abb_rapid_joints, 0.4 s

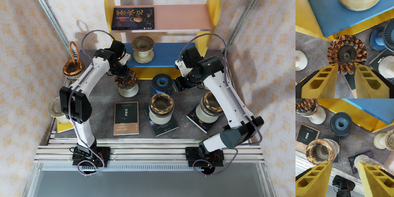R joints 26 83 97 -83 2 0, 271 -176 271, 32 14 -94, 43 -90 2, 56. L joints -18 107 102 -62 0 0, 408 141 188, 35 -14 -93, -37 -93 0, 30. Camera -177 -13 949, 48 1 -87, 0 -100 -1
T_ROB_R: MoveAbsJ [25.7,83.3,96.6,-82.6,1.6,-0.2], vmax, fine, tool0;
T_ROB_R: g_MoveTo 55.9;
T_ROB_L: MoveAbsJ [-18.4,106.9,102.0,-62.2,0.4,0.3], vmax, fine, tool0;
T_ROB_L: g_MoveTo 30.5;

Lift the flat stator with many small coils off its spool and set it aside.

T_ROB_R: MoveAbsJ [26.0,82.3,97.5,-82.0,1.2,0.2], vmax, fine, tool0;
T_ROB_R: g_MoveTo 56.2;
T_ROB_L: g_MoveTo 29.9;
